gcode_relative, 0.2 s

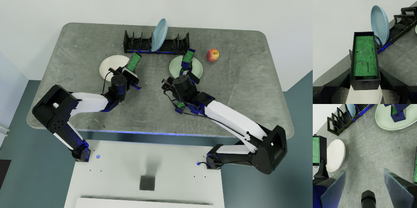R 291 -85 185, 69 33 -64, -20 -77 -61, 58. L 399 118 164, 97 -13 -20, -22 -80 -56, 40. Camera -187 -29 920, 47 1 -89, 5 -100 2

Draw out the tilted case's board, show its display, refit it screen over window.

T1 G91 G1 X1.5 Y16.1 Z13.0 A5.1 B-6.1 C0.0 S59.2
T2 G91 G1 X-14.0 Y-16.3 Z11.6 A5.5 B-4.8 C-4.4 S0.0
